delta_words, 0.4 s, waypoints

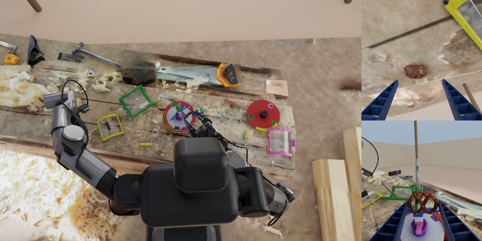R 52 1104 372, -67 1 75, 75 0 67, 53. L -544 1214 322, -12 97 -23, 89 0 -45, 76. Camera 1271, 1 95 30, 100 -1 0

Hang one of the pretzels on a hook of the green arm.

R right 1 down 11 away 2 tipaway 0 close 41 L right 0 open 1
